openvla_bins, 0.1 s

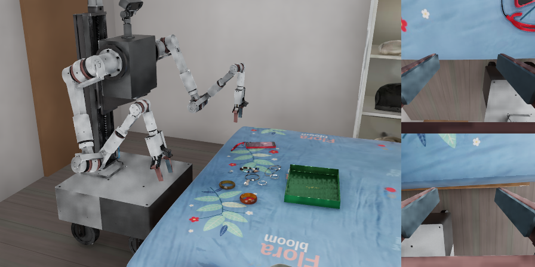R -143 181 1755, 25 94 24, -39 32 -86, 78. L 217 -79 2456, -3 92 38, -37 34 -86, 78. Base. Head 0 30. Camera 888, 0 -94 -34

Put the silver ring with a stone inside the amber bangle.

128 128 128 128 128 128 252 128 128 128 128 128 128 255 132 130 128 128 128
